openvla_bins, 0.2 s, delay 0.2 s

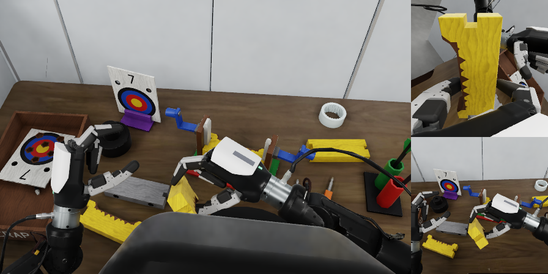R -37 101 676, -84 49 23, -52 -85 -7, 43, tips -5 108 185, -5 171 180, -14 122 115, -33 124 111, -52 128 109. L -148 19 680, 91 -38 15, -31 -89 -33, 60, tips 10 101 185, 8 180 179, 17 123 114, 36 124 110, 55 128 108. Camera 815, 0 -61 -79

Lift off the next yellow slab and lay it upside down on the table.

123 143 144 162 145 100 60 128 128 128 128 128 128 128 128 128 128 128 128 128 128 128 117 123 142 127 120 118 164 128 128 128 128 128 128 128 128 128 128 128 128 128 128 128
